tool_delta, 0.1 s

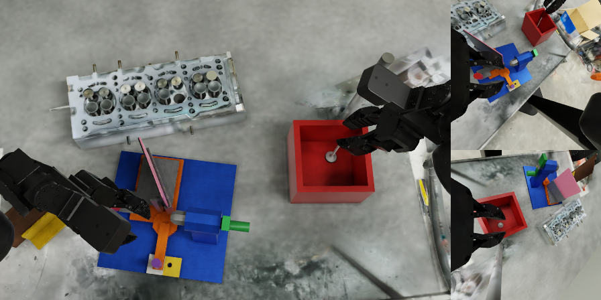R 234 845 316, -43 88 19, 39 -1 92, 33. L -157 818 140, 41 91 -8, -55 17 -82, 33. Camera 993, 0 95 32, 100 0 0

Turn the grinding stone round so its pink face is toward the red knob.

R500500500500500500501 L481442473483485533501
